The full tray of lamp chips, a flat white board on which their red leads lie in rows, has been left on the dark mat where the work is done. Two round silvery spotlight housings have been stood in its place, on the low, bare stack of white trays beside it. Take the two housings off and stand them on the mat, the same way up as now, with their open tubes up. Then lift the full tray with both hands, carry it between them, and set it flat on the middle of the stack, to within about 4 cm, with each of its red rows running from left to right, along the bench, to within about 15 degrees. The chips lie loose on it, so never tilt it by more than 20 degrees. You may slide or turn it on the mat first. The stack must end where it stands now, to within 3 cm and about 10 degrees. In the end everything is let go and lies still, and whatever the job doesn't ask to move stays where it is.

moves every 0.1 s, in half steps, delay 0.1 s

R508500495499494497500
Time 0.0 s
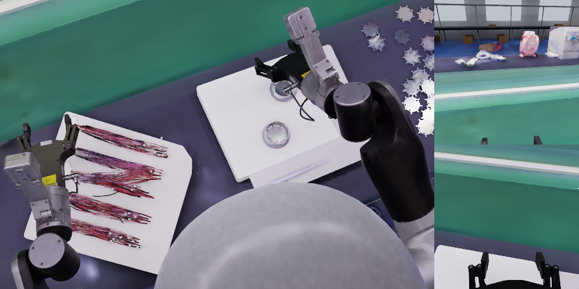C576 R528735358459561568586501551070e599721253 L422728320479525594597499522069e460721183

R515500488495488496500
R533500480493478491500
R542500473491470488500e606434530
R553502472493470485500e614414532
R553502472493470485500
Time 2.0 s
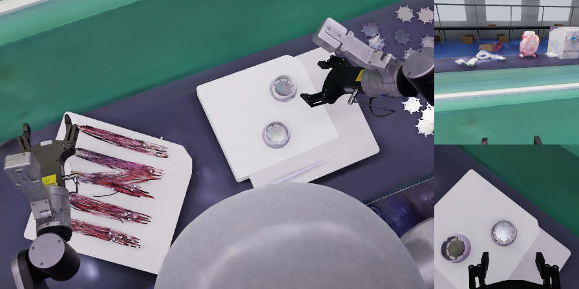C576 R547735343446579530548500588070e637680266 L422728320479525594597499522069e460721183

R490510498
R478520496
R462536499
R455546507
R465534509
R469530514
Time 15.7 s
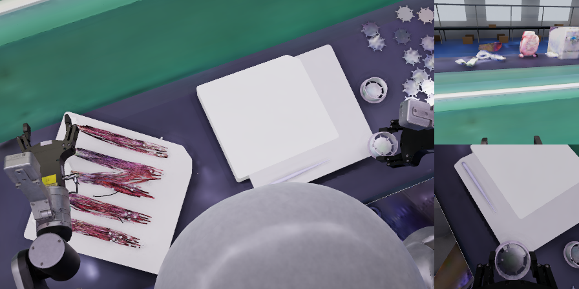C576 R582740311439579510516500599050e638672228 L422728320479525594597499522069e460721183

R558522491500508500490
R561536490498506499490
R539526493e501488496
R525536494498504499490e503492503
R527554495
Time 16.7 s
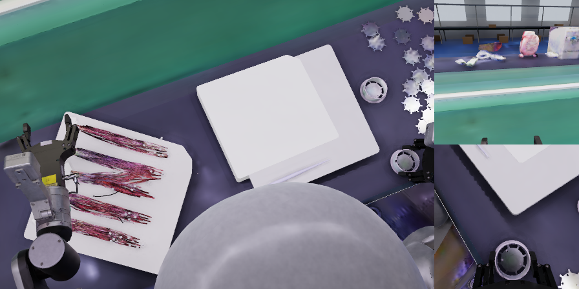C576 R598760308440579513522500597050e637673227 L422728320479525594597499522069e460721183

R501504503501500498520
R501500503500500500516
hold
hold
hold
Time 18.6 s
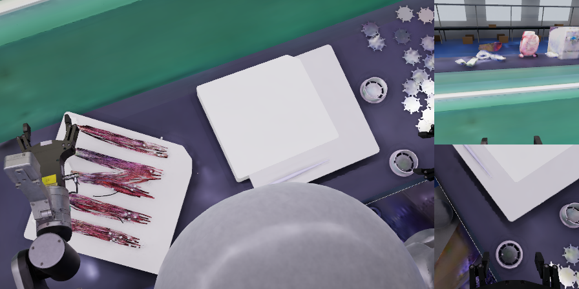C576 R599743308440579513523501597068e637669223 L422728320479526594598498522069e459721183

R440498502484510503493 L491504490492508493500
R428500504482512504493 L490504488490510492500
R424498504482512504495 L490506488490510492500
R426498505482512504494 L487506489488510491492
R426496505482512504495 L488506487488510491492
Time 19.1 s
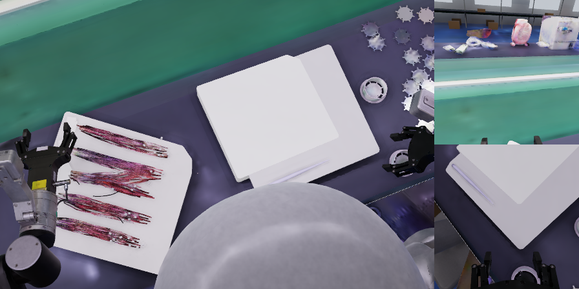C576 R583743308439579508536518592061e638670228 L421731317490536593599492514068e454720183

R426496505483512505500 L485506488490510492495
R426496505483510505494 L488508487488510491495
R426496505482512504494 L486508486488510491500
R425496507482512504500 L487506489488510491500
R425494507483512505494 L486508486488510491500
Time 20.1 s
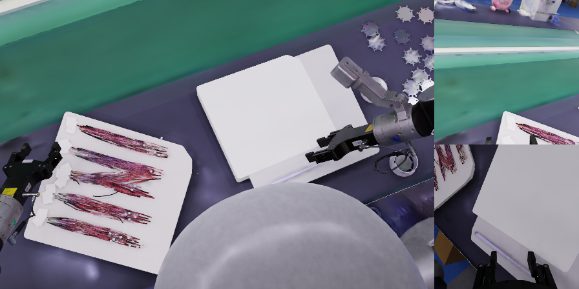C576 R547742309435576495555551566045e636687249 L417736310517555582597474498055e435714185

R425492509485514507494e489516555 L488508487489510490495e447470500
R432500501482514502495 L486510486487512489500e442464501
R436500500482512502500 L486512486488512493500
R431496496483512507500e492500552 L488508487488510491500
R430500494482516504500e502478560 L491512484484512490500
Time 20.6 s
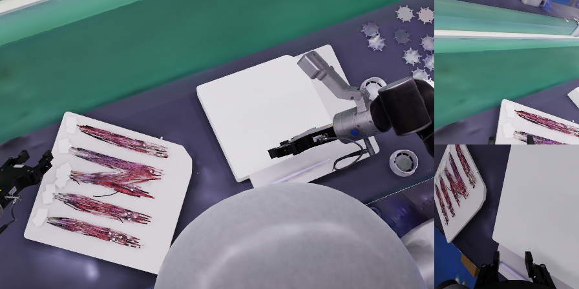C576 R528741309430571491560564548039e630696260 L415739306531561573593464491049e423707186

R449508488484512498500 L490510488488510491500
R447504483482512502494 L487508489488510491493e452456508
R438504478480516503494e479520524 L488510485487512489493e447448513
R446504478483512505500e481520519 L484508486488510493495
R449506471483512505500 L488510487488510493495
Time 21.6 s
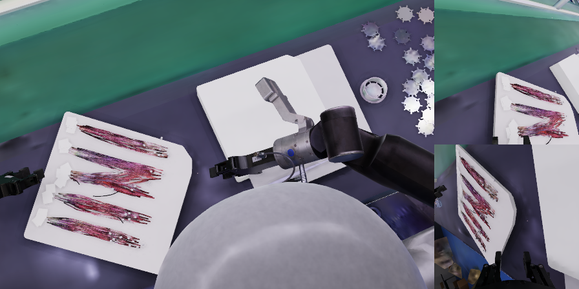C576 R500745296423563488563578506033e621705267 L412744299556567549581444483037e405690195

R475506470489506502500 L489504496492504497500
R482506474491506501500 L492502497494504498500
R482508472491508501500e484522469 L496502494495506496500e486476516
R482508468491506501500e482522466 L493504495495504496500e484472515
R485504477491506501500 L489504494494504498500
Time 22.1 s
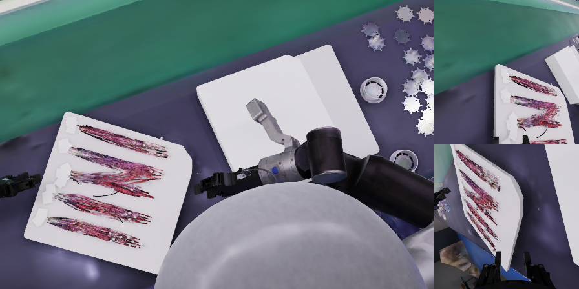C576 R493746288421560487561579493033e616711261 L410746297562567541577439482035e401686200

R487504483493504502500 L492500497
R489504483 L494500500498502499500
R490504486496502501500 L499502497497502497500
R492504487496504501500 L501502498e490480511
R492504487496504501500e491510478 L498502499499504497500e488476510
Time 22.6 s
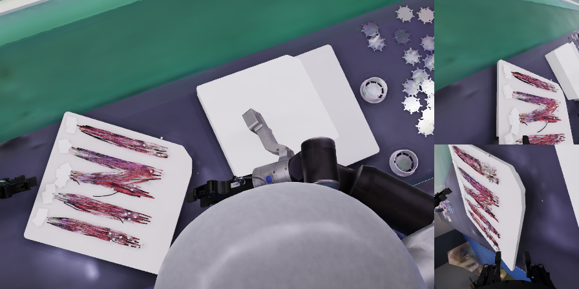C576 R490747285420559487560579487033e614713257 L410746296565566538575436483035e399683203

R493502485496502501500e488510479 L491502495
R495500492 L496498501
R498502499
hold
hold
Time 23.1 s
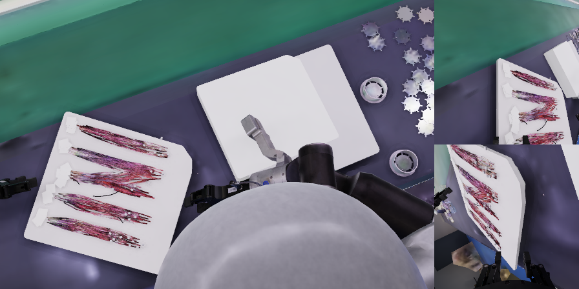C576 R489748283419558487559579484033e612714254 L409746295566566536574436482035e398681204

hold
R494508500 L502508505
R487516500 L505516508
R474524495 L515532516
R464532493 L522542523
R462528493 L529538521e505510523
R464522493 L528532516e502504518
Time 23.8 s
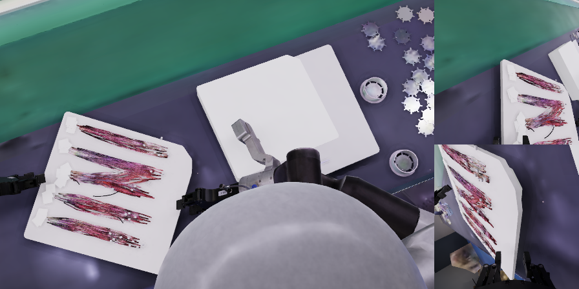C576 R484754282420558487560578484033e608717254 L412753299566566537574436482035e400684207

R474514497 L518522509
R482508498 L516514508
R489504500499500502467 L509508505498500499465
R496500501499500502467 L506504502498500499465
R498498499500500500479 L502502501498500499477
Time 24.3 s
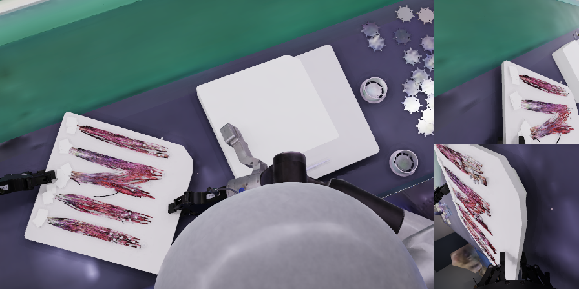C576 R479757281420558486560579484018e603720254 L415757301565567536575436482019e400685210

R497496501500502500486 L506498500501500498485
R497496501500502500486 L506498500501500498485
R497496501499500502486 L506500500501502498485
R497484501 L506488500
R497472501 L506474502
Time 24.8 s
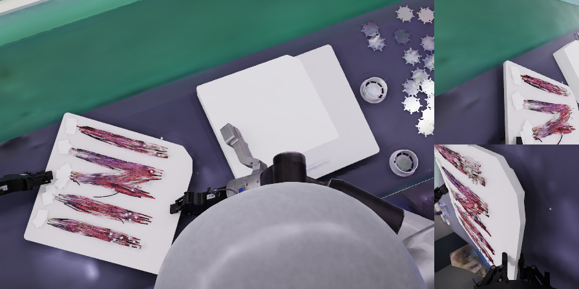C576 R479757281420558486560578484014e603720254 L415757301565567536575436483016e400684209

R497448503 L506450502
R497432503 L505434504
R496432505 L505432504
R498438506 L505440504e487466489
R499462504e490504498 L504464501e491474495
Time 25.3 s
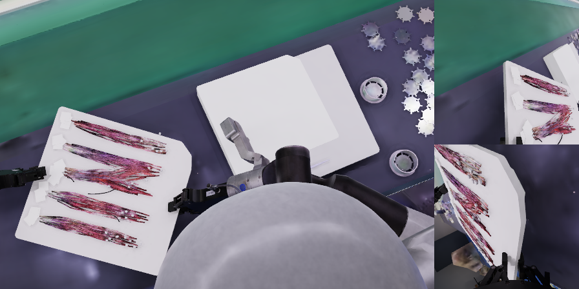C576 R479745281420559486560578483014e603720255 L415745301565567536575436483016e398680207

R497484503e492504493 L504486499
R497494501 L504498499
R497496501 L504500499
R497496501 L504500499
R497496501 L504500499
R497496501 L504500499
R499496502 L504500499
R499496502 L504500499
R499496502 L504500499
R497496501 L504500499
R497496501 L504500499
R499496502 L504498499
R506496506 L512498502500498500490
R513496511502500501490 L518498502
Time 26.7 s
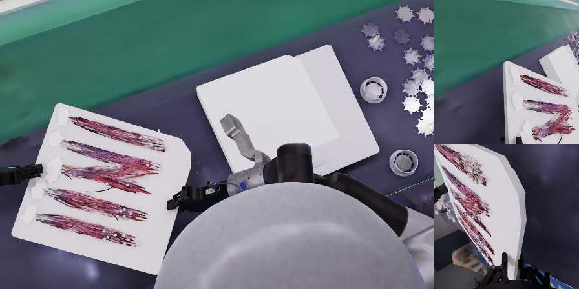C576 R479742281420558486560578484014e602720255 L415741301565567536575436483016e397677206

R532498522504498499490 L535500504499496497490
R547498534506498500490 L547500506499492497490
R557500542507498498490 L557502508501490498490
R559500543507496498490 L559502506501490498490
R556500539507496498490e533478501 L556502503498492499490e501498485
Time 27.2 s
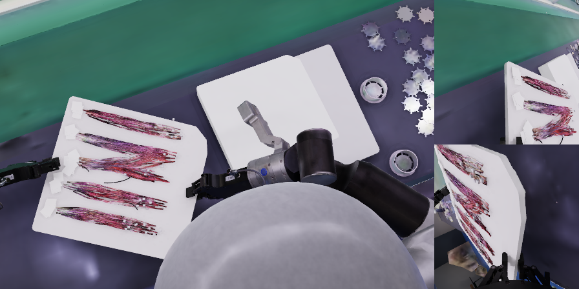C576 R489741288420559486560579488014e610716257 L424741304562567542576437488016e398680202

R556502539505498498490e530478498 L558502504498492499490e500496489
R557502542504498499490 L560502505498492499490
R557502542506498500490 L562502505499490497490
R559502543507498498490 L563502508499490497490
R562502541505496498490 L566500507501492498490
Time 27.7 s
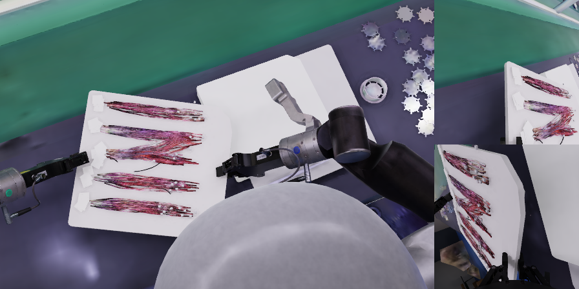C576 R504741298421560487561579495014e618709258 L437742307557567548577437497015e399681199

R558502540505496498490 L563498508501492498490e503506499
R557502542505498498490 L563500508499490497490e503510503
R559502543506498500490 L567498509501492498490
R557502542506496500490e537452520 L565498509501492498490
R556504539504496499490e539444527 L566500507499490497490
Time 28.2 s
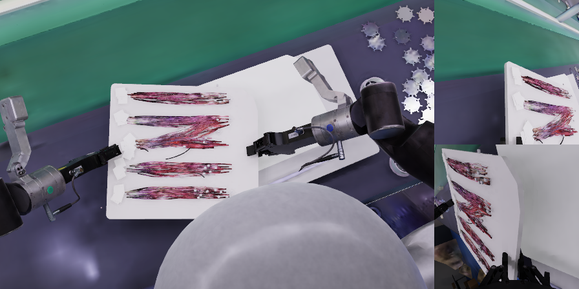C576 R518741309421561488561579501014e625702260 L451741311551567554577437505015e401685200

R562504541505496498490 L572500507499490497490
R557504537505496498490 L568500507501492498490
R556502539506498500490e520462516 L568498507501492498490
R557500542506498500490e521458518 L571498509499490497490
R557502537505496498490 L570498506499492497490
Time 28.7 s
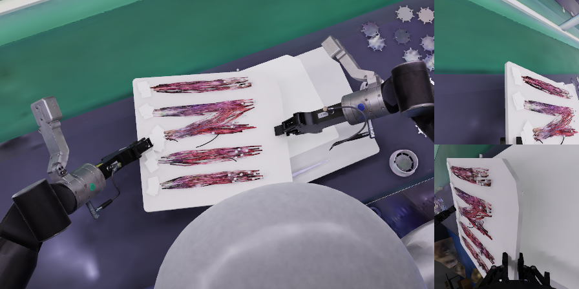C576 R532742319421561489560579508013e631692264 L466742314545567559577437513015e405693203

R555502541505496498490 L569496508501492496490
R556500546506496500490e511466523 L571496511501490496490
R552498544506498502490e521444531 L567496509501492498490e545550523
R556498539504496499490 L571496509501492498490e551552525
R557500544506496500490 L575498510499490496490
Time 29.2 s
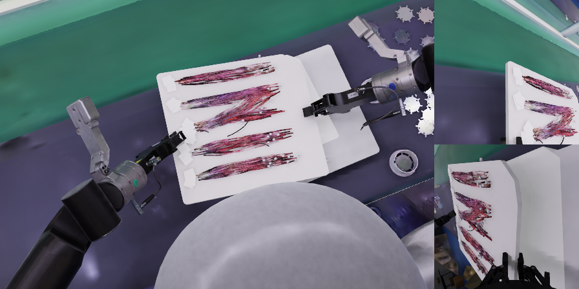C576 R546742329422561489559579514013e634684269 L481742317539567564575437521015e413704209

R552498540506498500490 L569496508499492496490
R552502540504498499490e503468527 L569500510501492498490
R555506543506496502490e499468533 L574506512501490498490
R534502529 L554504504499494496490
R517498519 L534502500
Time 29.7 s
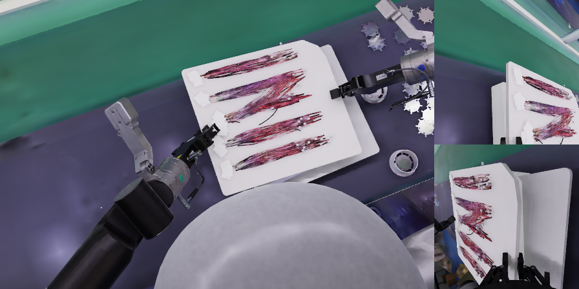C576 R560743339421561489558579520013e635677276 L496743320532566567572437528015e426713216

R512500513502498501490 L527504501500498500490
R507506509e500478519 L521512501e523514500
R499512504e500478517 L513518498
R498508499 L510514497
R496502501 L507508498
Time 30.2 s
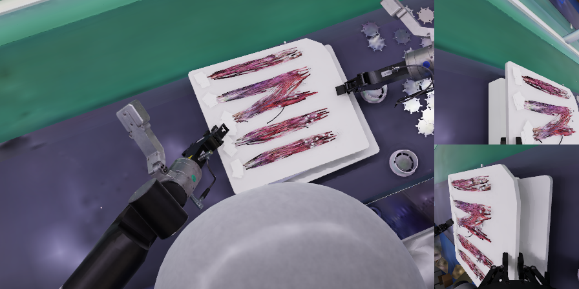C576 R563746341422562490559578521013e634674279 L499745321531567568571437530014e430716216

R496498499499500502519 L507504498501502498518
R494498498499500502519e501492504 L507502498499502497518
R494498498499500502515 L505502498498500499514
R506500502 L496502499
R506500502 L494504500
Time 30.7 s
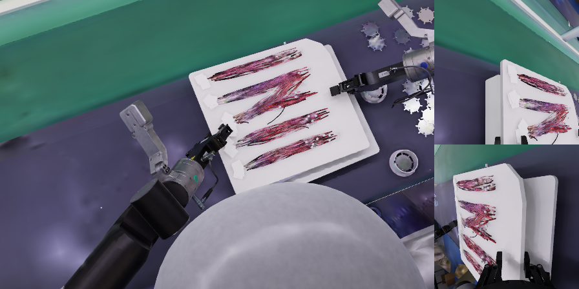C576 R561746341421560489557579521030e634674279 L501746320533566567571435529031e430716216

R506502500 L494504500
R506502500 L494504500
R512496502 L492496493
R520488503 L489486483
R535470504 L484466473
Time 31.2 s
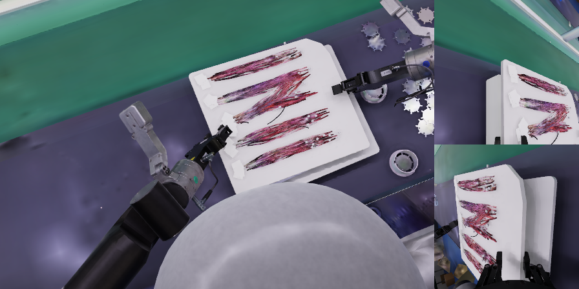C576 R563745341421560489557579521030e635671280 L501745319533566567571436529031e430716216

R543454505 L480450467
R536434507 L484430475
R526422505 L488420485
R515454501 L494446498
R510492497 L497478503
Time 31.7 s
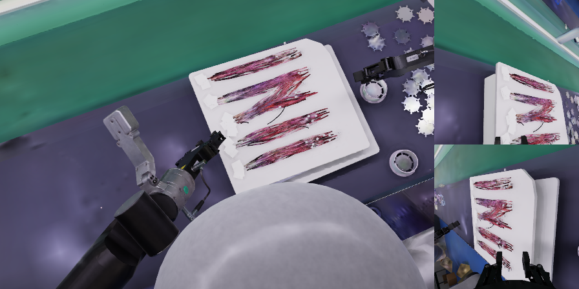C576 R570730343421560490557579521030e637657280 L497731313532567567571436530031e427714215

R501502496
hold
hold
hold
hold
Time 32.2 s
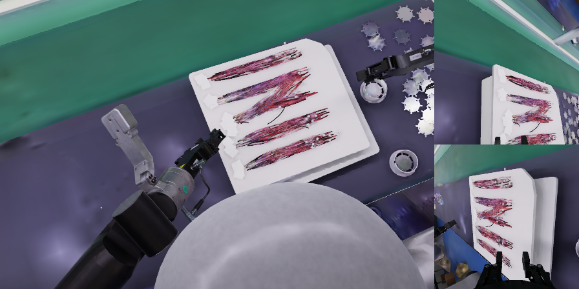C576 R570730343421561490558579521030e637654281 L497729313532567567571436529031e426714215

hold
hold
hold
hold
hold
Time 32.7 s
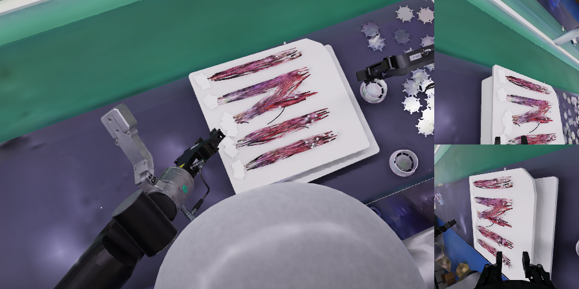C576 R570730343421561490558579521030e637654281 L497729313532567567571436529031e426714215

hold
hold
hold
hold
hold
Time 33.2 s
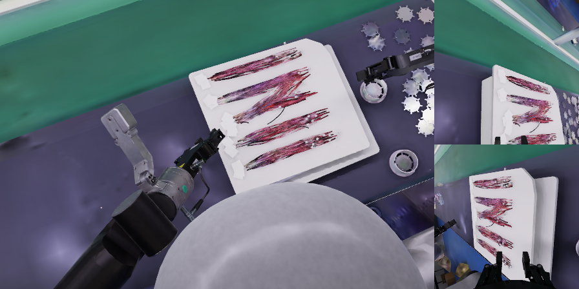C576 R570730343421561490558579521030e637654281 L497729313532567567571436529031e426714215

done
